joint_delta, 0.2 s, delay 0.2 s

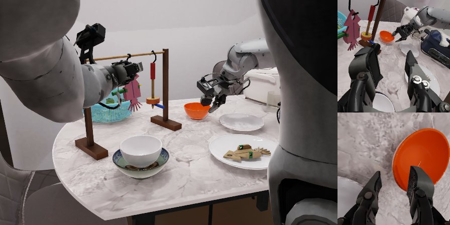R joints -44 -41 39 -80 -76 -43 29, 514 -273 60, 41 28 -87, 91 -16 37, 41. L joints 51 -17 -24 -104 17 -36 22, 399 163 284, 46 -89 1, -82 -42 39, 34. Camera -193 560 407, 71 -63 -32, -66 -75 0

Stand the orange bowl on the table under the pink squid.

R525485463537489513476499 L500500500500500500500499
